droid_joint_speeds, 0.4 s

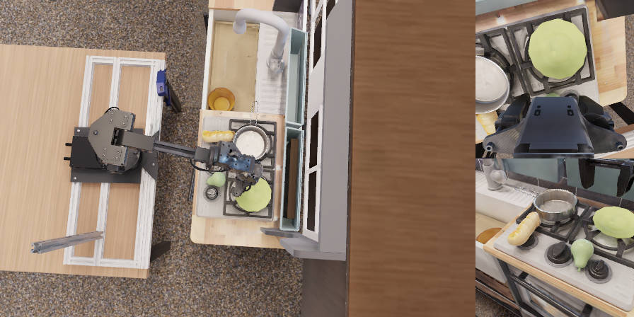R joints -6 12 4 -7 78 8, 319 -59 126, -8 -12 -99, -24 -96 14, 56. Camera 315 -122 1033, 0 13 -99, 100 5 0

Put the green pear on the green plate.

[-0.08, -0.18, 0.36, 0.12, -0.23, -0.91, 0.12]
